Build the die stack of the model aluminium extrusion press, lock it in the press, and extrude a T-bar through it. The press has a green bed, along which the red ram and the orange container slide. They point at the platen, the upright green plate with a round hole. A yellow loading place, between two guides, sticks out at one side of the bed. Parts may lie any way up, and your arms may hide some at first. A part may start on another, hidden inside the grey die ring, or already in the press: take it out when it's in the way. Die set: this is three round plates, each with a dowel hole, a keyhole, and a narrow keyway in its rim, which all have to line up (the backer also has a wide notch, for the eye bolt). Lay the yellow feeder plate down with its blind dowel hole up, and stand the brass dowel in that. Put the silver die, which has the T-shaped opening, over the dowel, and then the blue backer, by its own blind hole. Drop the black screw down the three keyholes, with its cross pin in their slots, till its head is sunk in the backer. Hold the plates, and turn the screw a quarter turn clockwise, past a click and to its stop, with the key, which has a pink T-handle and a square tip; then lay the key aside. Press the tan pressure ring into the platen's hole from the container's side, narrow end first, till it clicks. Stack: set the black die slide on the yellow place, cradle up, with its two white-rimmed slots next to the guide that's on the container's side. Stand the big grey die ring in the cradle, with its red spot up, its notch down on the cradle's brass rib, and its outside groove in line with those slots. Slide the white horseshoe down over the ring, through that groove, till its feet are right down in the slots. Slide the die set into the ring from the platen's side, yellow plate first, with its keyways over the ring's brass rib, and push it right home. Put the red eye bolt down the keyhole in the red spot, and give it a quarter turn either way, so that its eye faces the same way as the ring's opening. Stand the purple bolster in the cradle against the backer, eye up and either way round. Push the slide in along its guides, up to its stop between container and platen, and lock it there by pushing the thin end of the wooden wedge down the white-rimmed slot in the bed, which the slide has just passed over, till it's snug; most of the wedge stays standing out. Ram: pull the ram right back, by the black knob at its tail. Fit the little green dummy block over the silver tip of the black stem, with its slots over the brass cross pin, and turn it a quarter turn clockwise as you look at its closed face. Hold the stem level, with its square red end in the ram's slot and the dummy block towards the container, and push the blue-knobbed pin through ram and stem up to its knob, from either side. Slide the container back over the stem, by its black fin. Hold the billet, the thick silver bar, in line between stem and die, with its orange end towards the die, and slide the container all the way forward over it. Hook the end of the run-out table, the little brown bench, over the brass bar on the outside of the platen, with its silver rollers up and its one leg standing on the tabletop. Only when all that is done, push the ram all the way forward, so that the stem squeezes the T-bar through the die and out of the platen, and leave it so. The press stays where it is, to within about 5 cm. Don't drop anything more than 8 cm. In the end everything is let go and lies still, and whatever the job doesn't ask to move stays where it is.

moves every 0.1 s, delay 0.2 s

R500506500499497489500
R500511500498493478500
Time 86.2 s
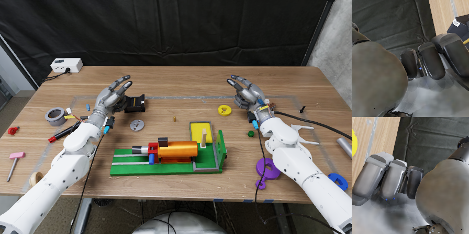C548 R550621403411488544466453419096e583598262 L458616399592480534478545586096e415600262

R503511501498491472500
R503509502498491471500
R501511501498490469492
R501512501498489467492
R501511502497489466493
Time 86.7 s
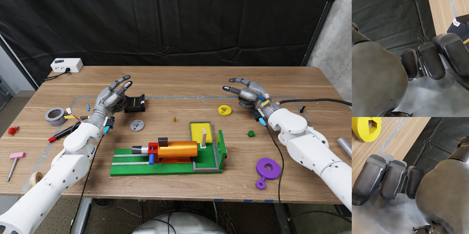C548 R549629403409527532459464416094e592592264 L458616399592480534478545586096e415600262

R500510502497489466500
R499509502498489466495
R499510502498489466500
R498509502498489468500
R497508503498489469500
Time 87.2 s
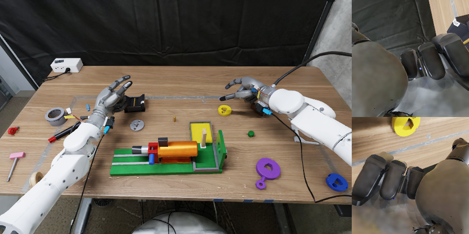C548 R549638402438578513460483410081e600582272 L458616399592480534478545586096e415600262

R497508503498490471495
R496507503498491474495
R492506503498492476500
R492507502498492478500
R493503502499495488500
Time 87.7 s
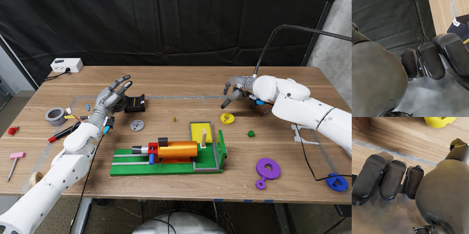C548 R551645402485599501470496405075e598574283 L458616399592480534478545586096e415600262

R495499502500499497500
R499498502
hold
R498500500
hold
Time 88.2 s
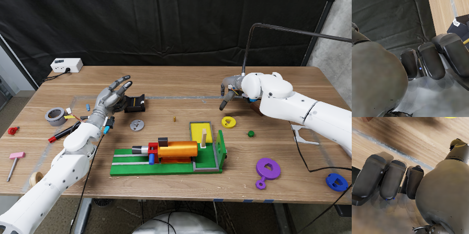C548 R549646403500600499475499403075e595572287 L458616399592480534478545586096e415600262

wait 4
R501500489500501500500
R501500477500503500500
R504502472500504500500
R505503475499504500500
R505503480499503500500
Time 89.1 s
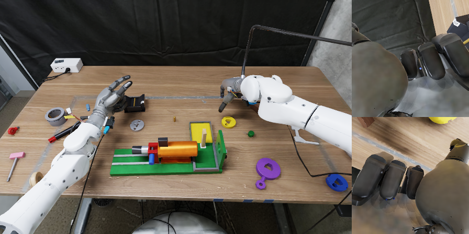C548 R548646398500600500472500404075e597573285 L458616399592480534478545586096e415600262

R504501489
R505501491
R505500491500502499500
R505501491
R503501491500502500500
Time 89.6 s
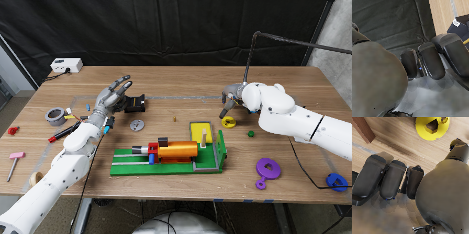C548 R548646391500600499469499405075e600575281 L458616399592480534478545586096e415600262

R505502491
R505501492
R505500493500502499500
R505500496
R503501497
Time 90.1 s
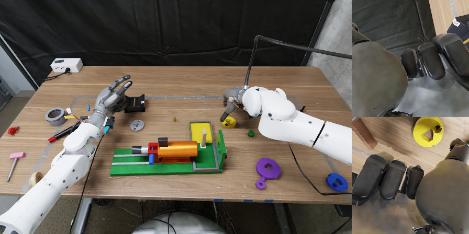C548 R548646387500600499467499406075e601575279 L458616399592480534478545586096e415600262

R503502498
R503501499
R504501499
R504501499
R503501499
hold
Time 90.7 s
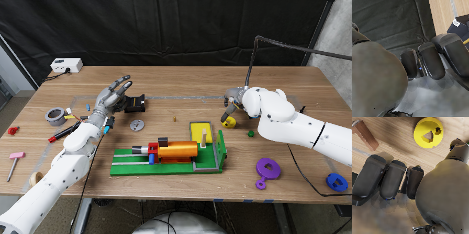C548 R549646386500600499466499406075e601575278 L458616399592480534478545586096e415600262

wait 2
R504509499500497500500
R507516498500496500500
R510518497499497500500
R508514498500497500500
R506511499
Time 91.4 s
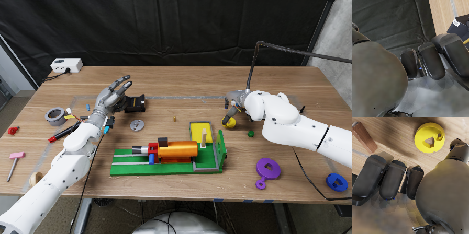C548 R550650385500600499469499405075e603576277 L458616399592480534478545586096e415600262

R506510498500499500500
R504509498
R504505500
R503505500
R502505500
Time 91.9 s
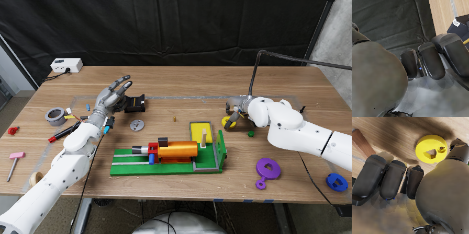C548 R553655384500600499472499404075e604576275 L458616399592480534478545586096e415600262

R502507499
R501506500
R500503500499499500473
R498501500499499500473
R500501500500500500491
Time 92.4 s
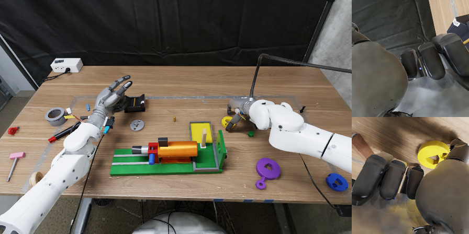C548 R554657384501600499472499404066e604577274 L458616399592480534478545586096e415600262

R499502500500500500494
R499502499500500500494
R499501499500500500494
R499501499500500501504
R498501499
R499501499
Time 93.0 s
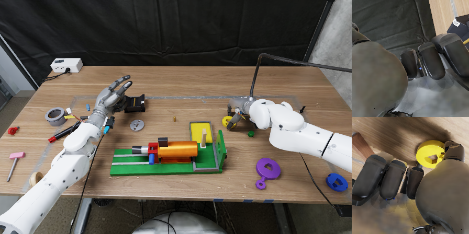C548 R554657385501600499472500404055e604577274 L458616399592480534478545586096e414600262

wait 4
R500493499 L502491486506504509500
R500485499 L503482473512508519500
R496475499500501503500 L501477465515509523493
R492466502501502507500 L502477463516510524493
R479463498501503514500 L502476461517511526493
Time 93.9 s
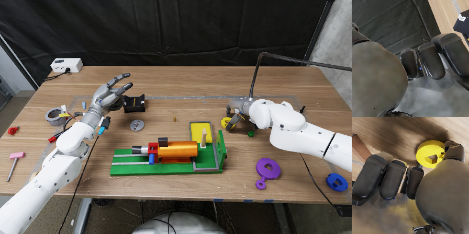C548 R552655382499600497473497404055e604576273 L459611392596493525478531592094e409597259

R471466493500504520500 L501474460517511527500
R464466489500504524500 L501473459517511527494
R462465487500505525500 L502473458517511527495
R459464485499505527500 L502475461516510525495
R456463484499505529500 L503477464515510523500
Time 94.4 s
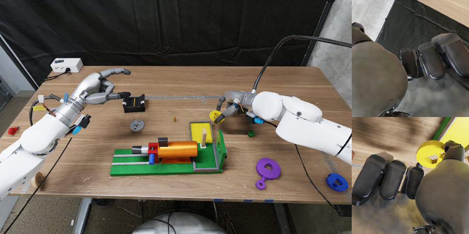C548 R537640378466594496470485406055e607577268 L460599373594533511491493599080e392586252

R453463484499505530500 L503480467514509522500
R453464483499505530500 L503480469513509521500
R453465482498505530500 L502488480507506512500
R453465482498506529500 L501496492502502504500
R452464482498506530500 L500502498
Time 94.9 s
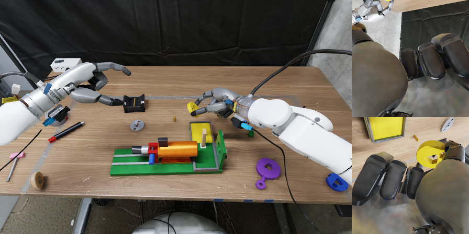C548 R513623369423564498475467409055e603586257 L462588357577563510514468594076e379571246

R451464481498505531500
R454466482498505529500
R455468482498505528500
R459471484498504525500 Le502505499
R462476485497504523500 Le502505499
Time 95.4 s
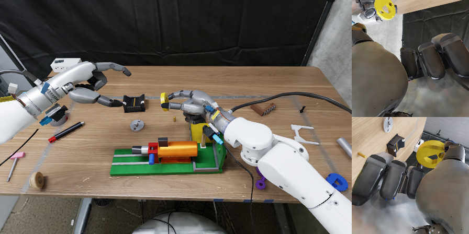C548 R490605361402517505487455412055e588600245 L462588356576564509515468593076e378569246

R466477488498504521500
R467477487498503520500
R481487493499502511500
R493495498499501504500
R501498503
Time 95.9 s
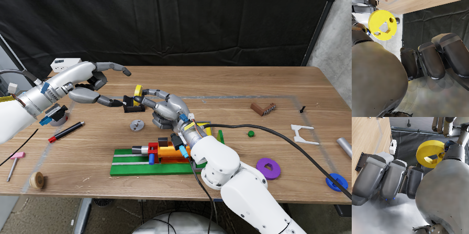C548 R472594354402481511500450414055e571607237 L462588356576564509515468593076e379569245

R501498503
R502498503
R502498503
R501497503
R501498502
hold
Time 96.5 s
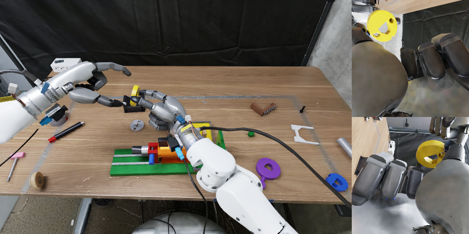C548 R471594354403479512501449414055e569608236 L462588356576564509516468593076e379570245

hold
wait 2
L505505501
L510508502500501500500
L510506502
L507504503500501500500
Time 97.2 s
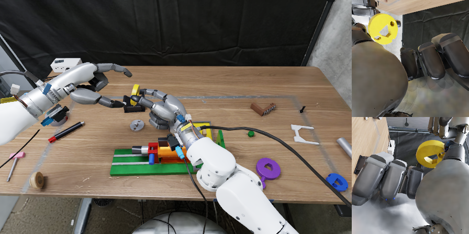C548 R472593354403479512500449414055e569608236 L463589356576565509516468593076e379570246

L506504503
L505504502
L503503501
L504503501
L505504502
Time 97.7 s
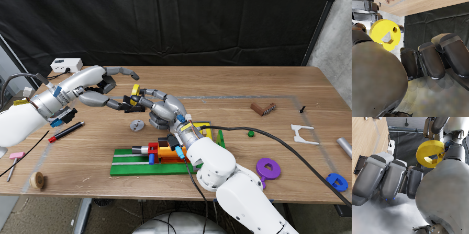C548 R472593354403479512500449414055e569608236 L466592356576565508517468593076e381573247

L506504502
L503501501500500499472
L501500501500500499472
L500500501500500500492
L499500501500500500494
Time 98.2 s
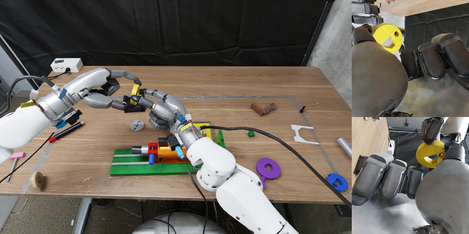C548 R472593354403479512500449414055e569608236 L469593356576564508517468593056e382575248

L499500501500500500494
L499500501500500500494
L499500501500500500504
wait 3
R499500500500500500522
R499500500500500500522
R500500500500500500511
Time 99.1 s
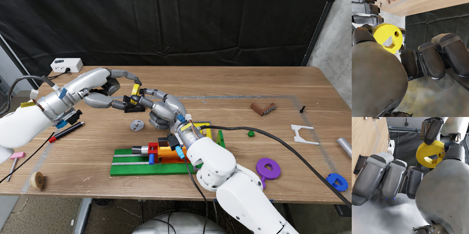C548 R472593354403479512500449414058e569608236 L469593356576564507517468593055e382575248

hold
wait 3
R506502499
R513503498
R516505499
R515505499
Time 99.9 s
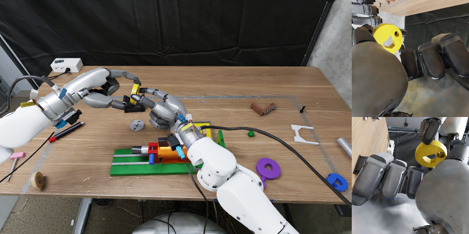C548 R473593354403479512501449414071e570608235 L468593357576564508517469593055e382575248

R512504499
R510503499
R509503499
R509503499
R509503499
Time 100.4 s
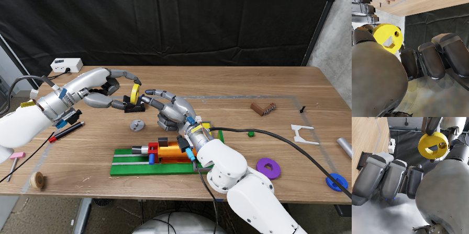C548 R478594354403479512501449414071e573607233 L468593357576564508517468593055e382575248

R508503499
R505502499
R503501500
hold
hold
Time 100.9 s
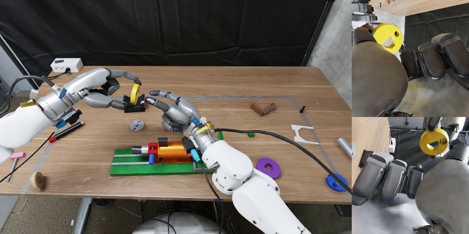C548 R481595353403479512501449414071e576606232 L468593357576564508517468593055e382575248

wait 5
R511509501504497489500
R522517503507494479500
R532519507509493474494 L503518507500499512500
R533518507509492473494 L505536514500497523500
R535519507510492472490 L508544518500497529500
